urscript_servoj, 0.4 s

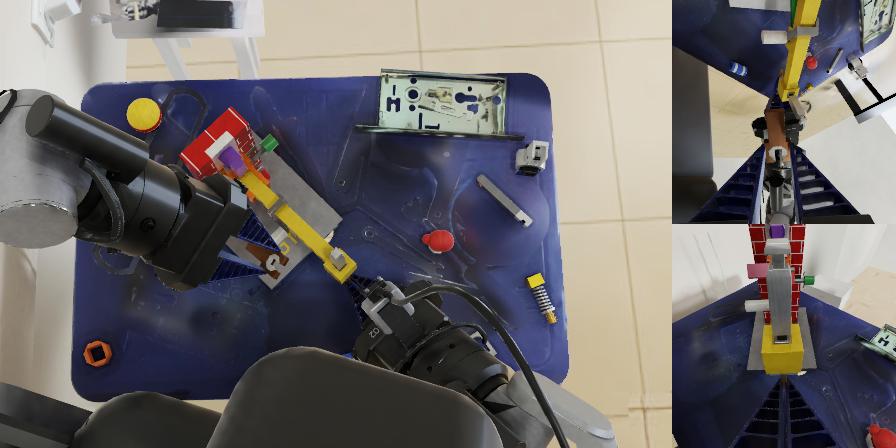R joints -18 -54 64 -125 -2 22 -60, 259 14 140, 43 77 -47, 88 -48 1, 5. L joints -16 68 -6 -139 96 74 -32, 239 107 292, 4 -60 -80, 92 -29 26, 26. Camera 138 -1 1166, 18 5 -98, 28 -96 0
servoj([-0.3129, -0.9368, 1.1167, -2.1895, -0.0296, 0.3839, -1.0533]) # right
rq_move(243) # right
servoj([-0.2873, 1.1955, -0.1019, -2.4225, 1.6840, 1.2847, -0.5611]) # left
rq_move(191) # left

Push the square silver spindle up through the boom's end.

servoj([-0.3149, -0.9382, 1.1194, -2.1923, -0.0322, 0.3855, -1.0512]) # right
rq_move(255) # right
servoj([-0.3810, 1.2671, -0.0064, -2.4844, 1.7924, 1.3192, -0.7592]) # left
rq_move(255) # left
